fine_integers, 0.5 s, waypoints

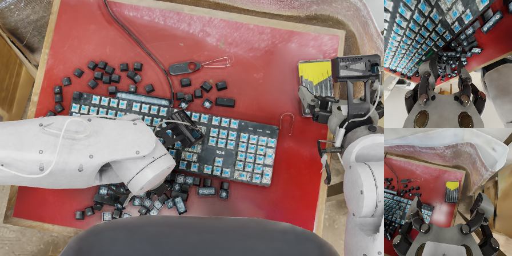R 461 -237 175, 80 13 -58, 14 -99 -2, 121. L 290 87 58, -1 0 -100, -73 -68 1, 42. Camera 187 0 987, 21 1 -98, 7 -100 0
46056,-23687,17459,-27144,-1789,-13937,12060,29030,8717,5847,28737,-12572,-69,4231

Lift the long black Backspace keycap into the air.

46056,-23687,17459,-27144,-1790,-13937,12060,29022,8469,2592,28833,-12503,-33,4322
